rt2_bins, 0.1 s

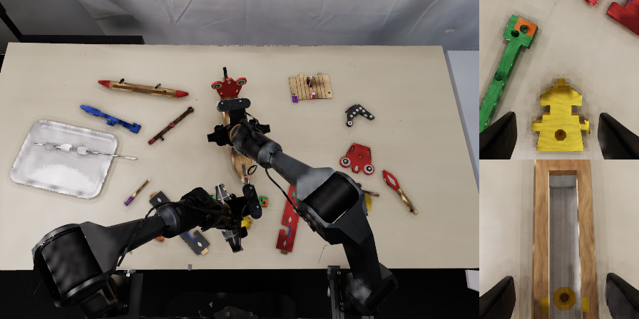R 422 -4 43, 50 10 -86, 19 -98 -1, 68. L 167 -12 54, 8 -33 -94, -96 -29 2, 58. Camera 7 2 933, 34 -2 -94, 0 -100 2

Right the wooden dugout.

0 129 128 127 128 128 128 74 128 128 128 128 128 128 107
